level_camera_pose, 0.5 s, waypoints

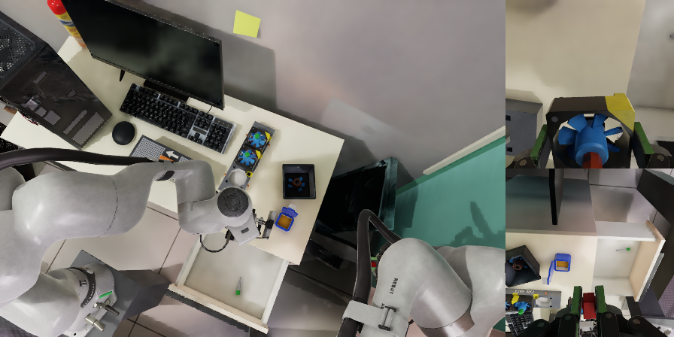R 296 823 4, -27 96 6, -29 -2 -96, 12. L -46 1060 147, -2 100 3, -27 3 -96, 73. Camera 1147, 1 96 29, 100 -1 0
R574706251473596506471498404012 L489765287498600503473503404073

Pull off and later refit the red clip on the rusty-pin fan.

R572705251476597508469500405000 L493779287499600500460500408032
